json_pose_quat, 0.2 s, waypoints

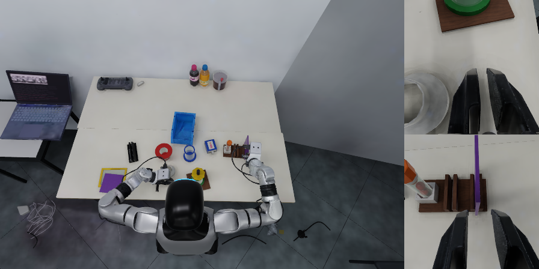R 330 -293 131, 70 -4 -72, -7 -100 -1, 22. L 218 90 39, 1 -75 -66, -100 -3 1, 9. Camera -102 -35 1129, 48 -2 -88, 0 -100 2
{"right": {"position": [0.330, -0.293, 0.131], "rotation": [0.008, 0.925, -0.037, 0.377], "gripper": 0.022}, "left": {"position": [0.218, 0.090, 0.039], "rotation": [0.292, 0.655, -0.632, 0.293], "gripper": 0.009}}

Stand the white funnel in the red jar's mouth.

{"right": {"position": [0.331, -0.293, 0.131], "rotation": [0.007, 0.925, -0.037, 0.377], "gripper": 0.024}, "left": {"position": [0.220, 0.093, 0.070], "rotation": [0.277, 0.690, -0.591, 0.313], "gripper": 0.052}}
